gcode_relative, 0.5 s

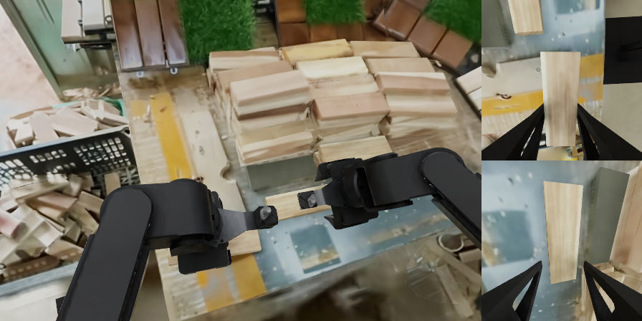R 546 -97 27, 23 13 -96, 97 2 24, 67. L 500 134 62, 0 -20 -98, -100 5 -1, 47. Camera 392 173 583, 41 -21 -89, -23 -97 12

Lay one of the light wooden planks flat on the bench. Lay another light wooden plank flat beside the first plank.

T1 G91 G1 X16.2 Y-29.6 Z37.9 A-0.6 B1.9 C-0.2 S69.0
T2 G91 G1 X-8.7 Y-25.0 Z-1.1 A-0.4 B0.0 C3.1 S34.6
